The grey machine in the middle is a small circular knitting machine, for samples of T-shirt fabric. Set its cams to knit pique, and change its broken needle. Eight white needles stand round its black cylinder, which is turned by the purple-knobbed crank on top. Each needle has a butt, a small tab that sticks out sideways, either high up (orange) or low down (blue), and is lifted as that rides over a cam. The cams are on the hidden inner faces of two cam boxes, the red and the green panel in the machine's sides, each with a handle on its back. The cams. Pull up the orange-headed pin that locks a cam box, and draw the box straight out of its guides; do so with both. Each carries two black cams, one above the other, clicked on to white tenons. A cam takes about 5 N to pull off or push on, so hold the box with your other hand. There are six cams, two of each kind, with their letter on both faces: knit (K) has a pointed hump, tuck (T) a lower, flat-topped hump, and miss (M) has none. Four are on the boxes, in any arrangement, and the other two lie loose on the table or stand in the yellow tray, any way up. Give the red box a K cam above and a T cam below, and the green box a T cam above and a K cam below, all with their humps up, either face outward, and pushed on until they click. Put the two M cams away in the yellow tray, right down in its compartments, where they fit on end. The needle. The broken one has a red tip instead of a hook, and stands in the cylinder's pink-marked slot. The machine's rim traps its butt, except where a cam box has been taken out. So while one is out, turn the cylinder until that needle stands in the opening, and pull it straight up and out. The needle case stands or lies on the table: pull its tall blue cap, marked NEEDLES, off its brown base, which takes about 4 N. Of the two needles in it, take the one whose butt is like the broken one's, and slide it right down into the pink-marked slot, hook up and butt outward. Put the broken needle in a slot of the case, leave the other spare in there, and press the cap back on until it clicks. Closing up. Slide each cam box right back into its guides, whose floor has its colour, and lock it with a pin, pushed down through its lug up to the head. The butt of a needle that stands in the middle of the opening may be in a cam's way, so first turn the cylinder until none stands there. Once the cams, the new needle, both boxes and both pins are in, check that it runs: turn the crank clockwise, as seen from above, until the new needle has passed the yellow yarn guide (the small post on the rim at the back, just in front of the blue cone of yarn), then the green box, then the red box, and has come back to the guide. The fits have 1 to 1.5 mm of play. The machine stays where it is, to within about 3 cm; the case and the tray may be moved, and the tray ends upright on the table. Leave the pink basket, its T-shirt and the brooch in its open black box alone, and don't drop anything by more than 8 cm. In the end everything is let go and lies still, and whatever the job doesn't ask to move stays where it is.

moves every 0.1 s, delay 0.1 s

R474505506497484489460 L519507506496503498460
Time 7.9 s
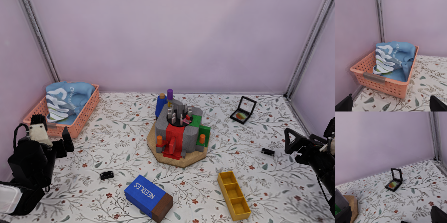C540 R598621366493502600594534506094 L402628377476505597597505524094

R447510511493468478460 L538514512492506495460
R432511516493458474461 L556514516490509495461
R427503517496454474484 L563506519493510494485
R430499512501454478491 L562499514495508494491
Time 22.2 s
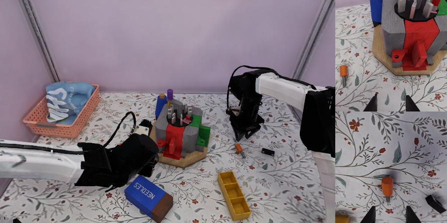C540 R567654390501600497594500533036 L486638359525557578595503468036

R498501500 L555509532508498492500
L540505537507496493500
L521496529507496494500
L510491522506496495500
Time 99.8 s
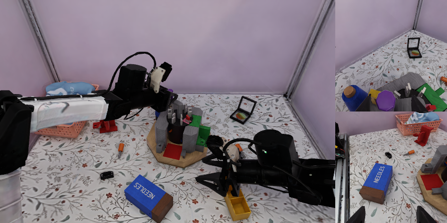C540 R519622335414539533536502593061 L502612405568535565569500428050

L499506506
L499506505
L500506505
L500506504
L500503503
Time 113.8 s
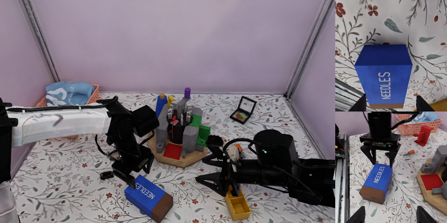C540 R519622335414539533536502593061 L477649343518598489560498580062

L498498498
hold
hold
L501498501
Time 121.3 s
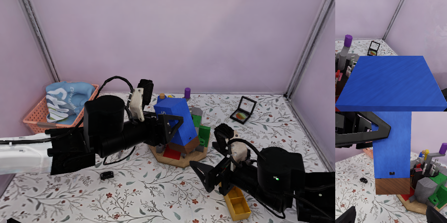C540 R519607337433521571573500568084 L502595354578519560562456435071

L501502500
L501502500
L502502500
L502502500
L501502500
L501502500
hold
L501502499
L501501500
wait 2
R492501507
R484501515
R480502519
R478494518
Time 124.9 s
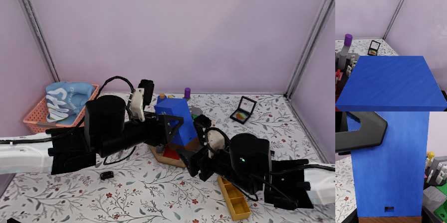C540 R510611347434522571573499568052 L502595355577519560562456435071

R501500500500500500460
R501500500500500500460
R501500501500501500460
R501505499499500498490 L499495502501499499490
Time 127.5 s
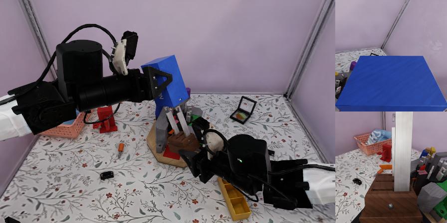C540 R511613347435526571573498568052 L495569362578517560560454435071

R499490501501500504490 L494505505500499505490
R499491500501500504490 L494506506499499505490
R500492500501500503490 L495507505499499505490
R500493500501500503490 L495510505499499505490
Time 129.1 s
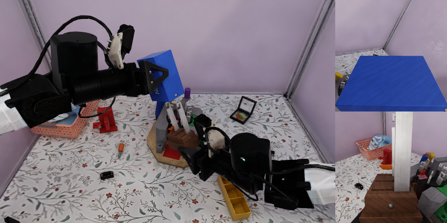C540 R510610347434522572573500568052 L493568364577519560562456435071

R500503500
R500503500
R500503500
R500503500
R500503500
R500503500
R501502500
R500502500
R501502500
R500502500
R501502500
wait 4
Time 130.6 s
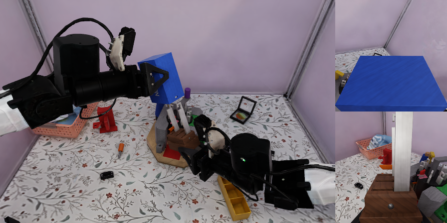C540 R510611347434522571573499568052 L493569364577520560562456435071

hold
L473502504502490503490
L445506508503481507490
L426506511506474507490
L417501513509471506490
L426507519510471504490
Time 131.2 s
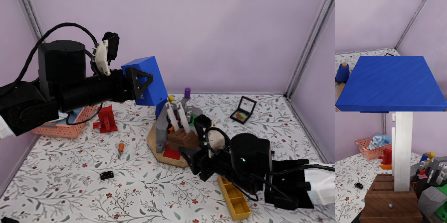C540 R510611347434522571573499568052 L479571366567521571572460444071

L437519527509471505490
L453534537508473506490
L463541542507474506490
L467545541507476506490
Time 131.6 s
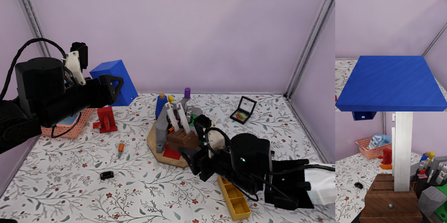C540 R510611347434522571573499568052 L459582374542520589588468465071

L468546539507476505490
L464547532507477506490
L460545526507476505490
L455542518507476505490
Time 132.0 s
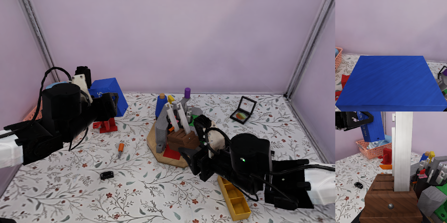C540 R510611347434522571573499568052 L449603384521522595596476485071

L452541513507476505490
L448540506507476506490
L446540501506476507490
L443537493506476507490
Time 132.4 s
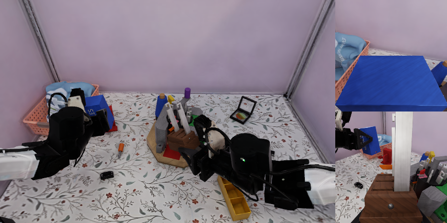C540 R510611347434522571573499568052 L435621386499522598598483505071

L442534487505477507490
L441530480505477506490
L441527476505477506490
L453524478504482505490
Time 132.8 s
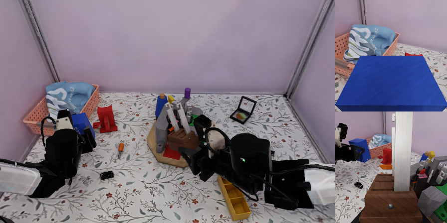C540 R510611347434522571573499568052 L418636380477521595596491525071

L464523481503487504490
L479520489502492503490
L488518494501495503490
L494512499502496502490
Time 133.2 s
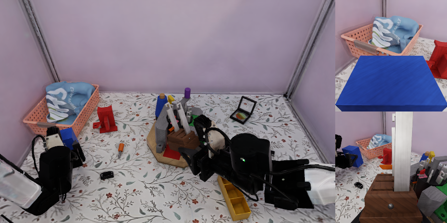C540 R510611347434522571573499568052 L409646375468522592594496533071

L496506500503497501490
L496506500501497502490
L495510498499497503490
L495509498498497503490
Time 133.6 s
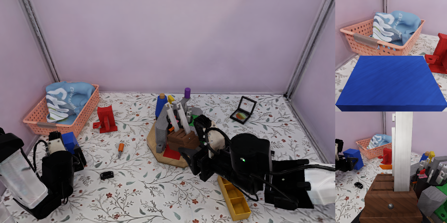C540 R510611347434522571573499568052 L409650375468522592594497534071

L495506498498497503490
L496501498500497502490
L496499499500497502490
L496499498500497502490
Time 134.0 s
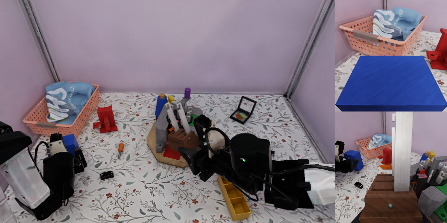C540 R510611347434522571573499568052 L409651375468523592594498534071

L496501498500497502490
L496501498499498502490
L498501499
hold
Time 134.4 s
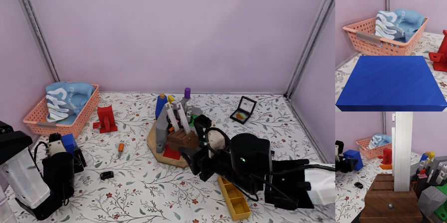C540 R511611347434522571573499568052 L408651375465522591593498536071

hold
hold
hold
hold
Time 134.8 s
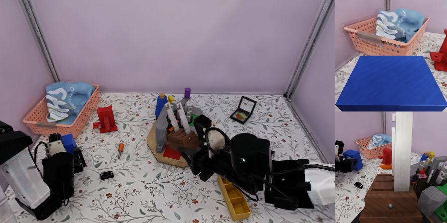C540 R511611347434522571573499568052 L408651375465522591593499536071

hold
hold
hold
L501498501
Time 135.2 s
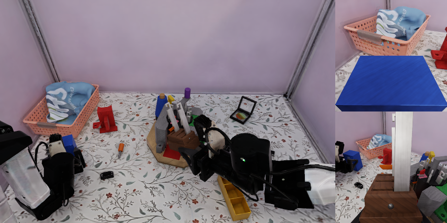C540 R511611347434522571573499568052 L408651375465523591593500536071

hold
hold
hold
hold
R519498508499505498490 L501500500501500500520
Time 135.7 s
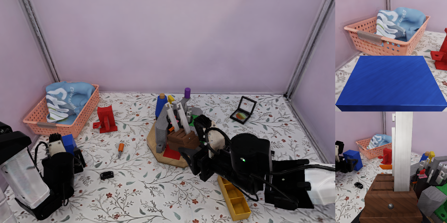C540 R511611347434522571573499568052 L408651375465523591593500536071

R538496516498509496490 L501500500501500500520
R551487527500513499490 L500506478495497504519
R554480534502516502490 L499514456489494508500
R545487542502517504490 L505505453490498508500
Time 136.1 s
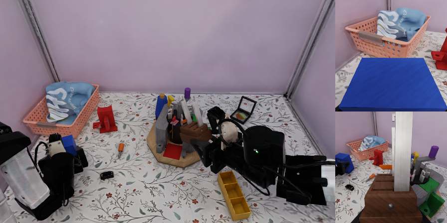C540 R524605354442520579581501559052 L409652371465524590593503536090

R537496549502518503490 L506495461493501506500
R527519555499517498490 L499486473494502503500
R519533557496516495490 L494485478493503503500
R508528540497510496490 L508472492494508500500
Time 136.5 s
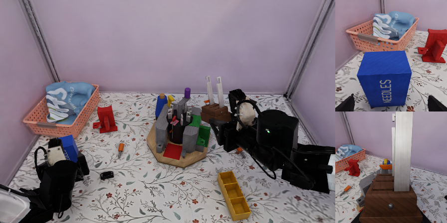C540 R535608369458521589591500542052 L413642363470522593595500531090

R501512522499505498490 L527461505495513497500
R496490509503501503490 L550465519489519501500
R495483506504500504490 L563474525484522505500
R495484506504500504490 L569488526480524509500
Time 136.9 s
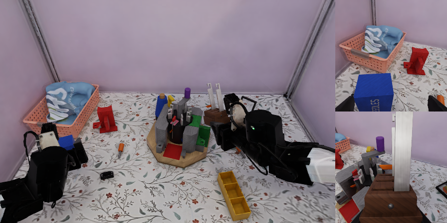C540 R537615374464527589592498538052 L420627366481522596598493521090

R494485505504500504490 L571494524478526511500
R494486504504500503490 L572495521478527510500
R495490504503500502490 L574491518480527508500
R498496503 L577494515479527507500
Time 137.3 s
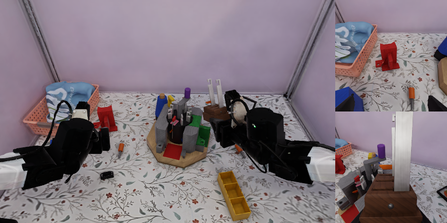C540 R536610375462522590592500538052 L444621376502540592600504496090

R499503502 L578500511478528508500
R501506501 L578505506477529508500
R501505500 L577506502477529508500
R501503500 L578508498477529506500
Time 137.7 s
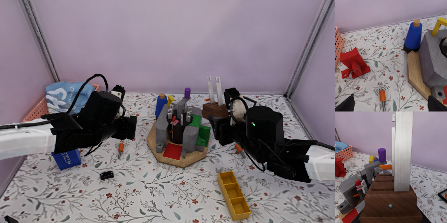C540 R536610375463522590592500538052 L467619381521557580595507470090

R501502499 L579510495477529506500
R501502499 L575508500482525503500
R501502499 L571506506487521500500
R501502499 L551515511491514500500
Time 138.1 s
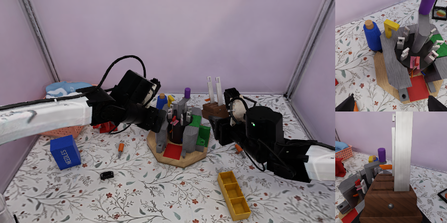C540 R536610375463522590592500538052 L491619385536569563585502448090

R501502499 L535523514493508501500
R501502499 L518520507495505501500
R501502499 L511512502497503501500
R501502499 L508501499
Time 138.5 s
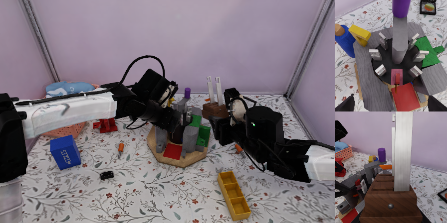C540 R536610375463522590592500538052 L498626387539573557582501443090

R501502499 L507496500
R501502499 L506496500
R501502499 L506496500
L506497500
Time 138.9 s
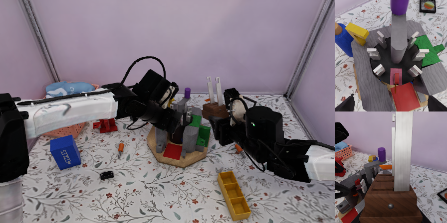C540 R536611375463522590592499538052 L499625387539573557582501442090

L504500500
L502503500
L500505500
L500504500
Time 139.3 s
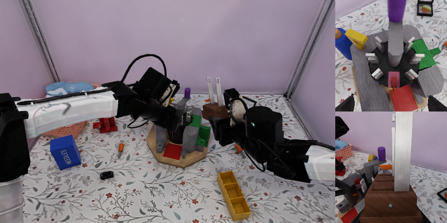C540 R536611375463522590592499538052 L500624388540572556581500442090

hold
hold
hold
hold
L504502503500501499460
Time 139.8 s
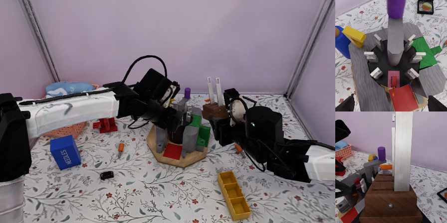C540 R536611375463522590592499538052 L500625388540573556581500442090

L509505505501502498460
L510508506501502498460
L510508507501502498473
L509505508502501498479
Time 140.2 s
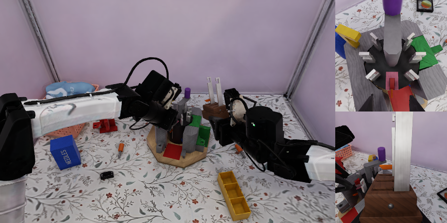C540 R536611375463522590592499538052 L501628388540574554580500440031

L509503509502501498493
L510501510503500497500
L510501511503500497500
L508502510502500497500
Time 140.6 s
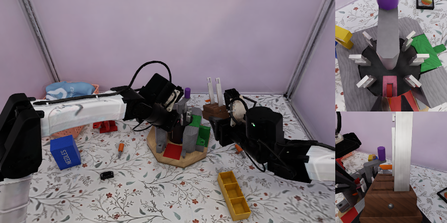C540 R536611375463522590592499538052 L503631389541574554580500440024

L507502510
L506500509502500498500
L504497508502500498500
L503495507502499497500
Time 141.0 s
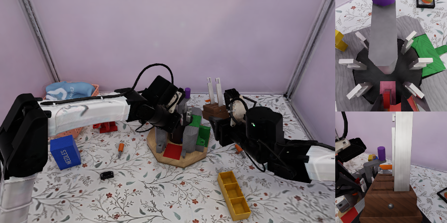C540 R536611375463522590592499538052 L504633390541574554579500439024

L502495505502499498500
L501496505502499498500
L501496505502499498500
L501496505
L500497504
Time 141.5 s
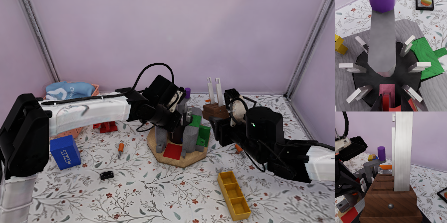C540 R536611375463522590592499538052 L505632391541573554579500439024

L499498503
L499499503
L498500502
L499500502
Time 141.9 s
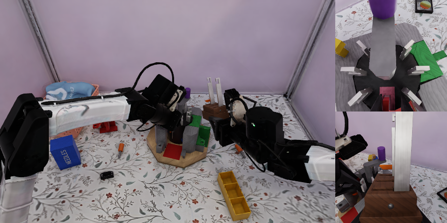C540 R536611375463522590592499538052 L505632391542572555580500439024

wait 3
L498500501
L497500502501499500500
L497500502
L498500501
L498501500
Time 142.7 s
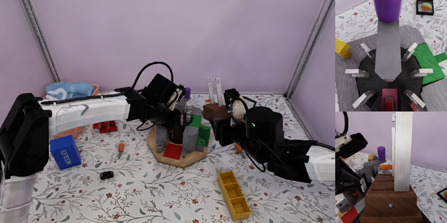C540 R536611375463522590592499538052 L505631392542572556580500440024

L498502499
L498502499
L498502499
L498503498
L498503498
L498503498
L498502498
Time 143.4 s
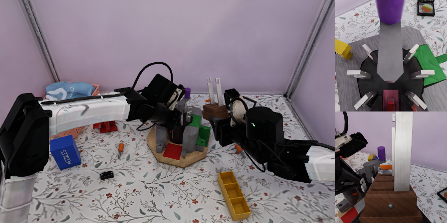C540 R536611375463522590592499538052 L505632393542571556580500440024

hold
hold
L500497500
L500497500
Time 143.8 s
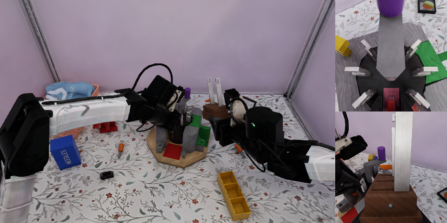C540 R536611375463522590592499538052 L504632392541572556580500440024

L500497500
L500497500
L500497500
L500497500
L500497500
L500497500
L500497500
L500497500
L500497500
L500497500
L500497500
L500497500500500499495
L500497500500500499495
L500497500500500499494
L501498499500500500494
L501500499500500500494
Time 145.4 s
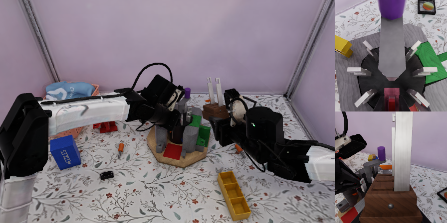C540 R536611375463522590592499538052 L504632392542571556580500440016

L501501499500500500494
L501501499500500500495
L501501499500500500495
L501501499500500500495
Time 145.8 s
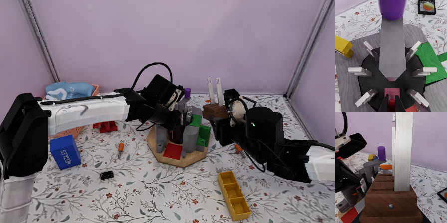C540 R536611375463522590592499538052 L504632392542571556580500440009

L501501500500500500495
L501501499500500500495
L501501499500500500495
L501501500500500500495
L498497497498500501507
L496493495497500503500
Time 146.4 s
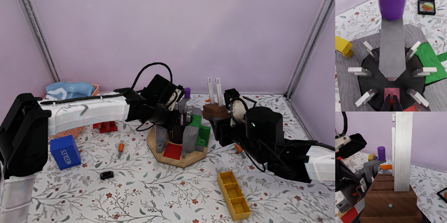C540 R536611375463522590592499538052 L504632392542571556580500440006

L496486496497500503500
L496478496497500503500
L496475496497500503500
L495475495497500503500
